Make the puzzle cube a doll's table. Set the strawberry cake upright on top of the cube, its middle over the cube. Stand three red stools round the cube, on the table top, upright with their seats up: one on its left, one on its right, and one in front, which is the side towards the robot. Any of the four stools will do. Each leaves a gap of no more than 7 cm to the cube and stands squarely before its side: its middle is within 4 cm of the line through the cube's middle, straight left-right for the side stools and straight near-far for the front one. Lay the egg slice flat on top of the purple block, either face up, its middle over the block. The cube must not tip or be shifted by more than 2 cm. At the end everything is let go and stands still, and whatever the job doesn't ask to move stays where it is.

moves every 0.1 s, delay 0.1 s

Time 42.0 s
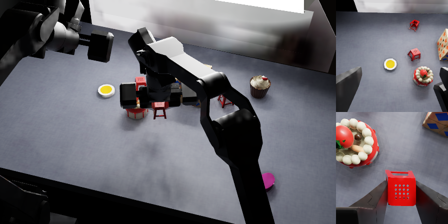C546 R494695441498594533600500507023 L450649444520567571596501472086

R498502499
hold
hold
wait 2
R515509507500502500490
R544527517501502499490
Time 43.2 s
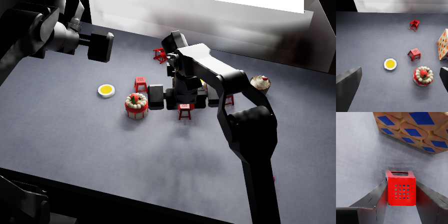C546 R508705446498594533600500506023 L450649444520567571596501472086

hold
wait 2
R500502500
R499504500
R500505500
R500505500
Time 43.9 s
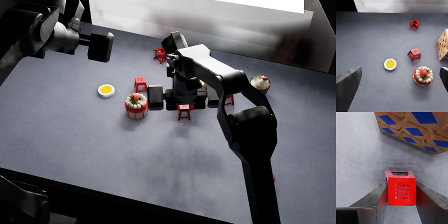C546 R508705446498594534600500506023 L450649444520567571596501472086

R500506499
R501505500
R500505500
R500505500
R501505499
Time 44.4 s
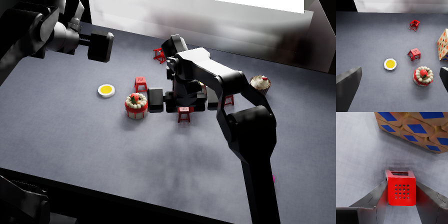C546 R508708446498594534600500506023 L450649444520567571596501472086

R501503499
hold
hold
hold
hold
R500500500499500500539
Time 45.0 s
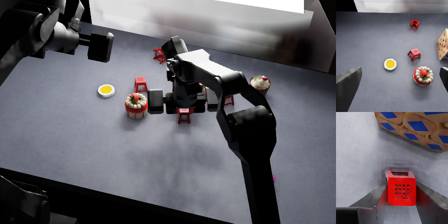C546 R508708446498594534600500506023 L450649444520567571596501472086

R500500500499500500539
R500498500500500500529
R500498500500500500507
R500489500
R500482500
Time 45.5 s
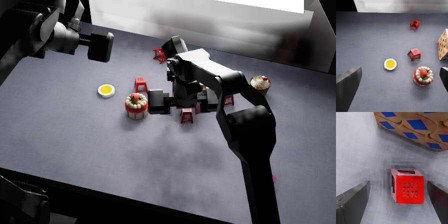C546 R508707445499595532600500505061 L450649444520567571596501472086

R507473496501501500500
R515469492501503500500
R511480494
R505493498
hold
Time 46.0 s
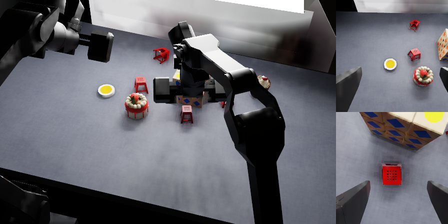C546 R512697443500594533600499503061 L450649444520567571596501472086

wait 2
R503496501
R514486501503502501500
R529472500506504502500
R542461497509505503500
R552453493511506502500
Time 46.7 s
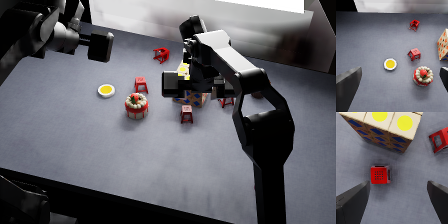C546 R520690443499593538600501499061 L450649444520567571596501472086

R560448486513508501500
R564446478515509500500
R564448470515509499500
R561451465515509498500
R555456460515509497500
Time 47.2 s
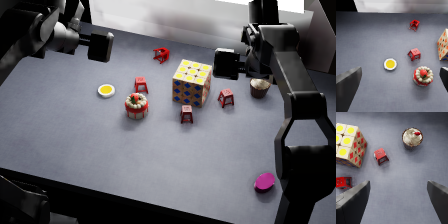C546 R553662432507579560599504484061 L450649444520567571596501472086

R547463459514509496500
R539468460512508496500
R530477465510507496500
R521483473508505496500
R511491484504503497500
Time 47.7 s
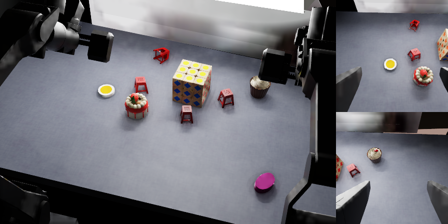C546 R570648416519566573596502473061 L450649444520567571596501472086

R504496493
hold
hold
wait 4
L504505503499501500500
L513520510498503500500
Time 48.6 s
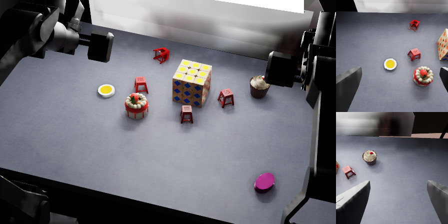C546 R572646413521564574596501471061 L451649445520567571596501472086

L525540516496506501500
L535558518494508502500
L541568513493509502500
L540571506494509502500
L535567499494509502500
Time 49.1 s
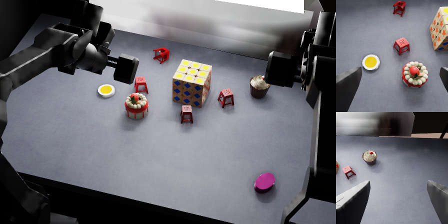C546 R572646413521564574596501471061 L466674451527574562592500460086

L527553495495507502500
L516533495497504501500
L507513497
L502502500
hold
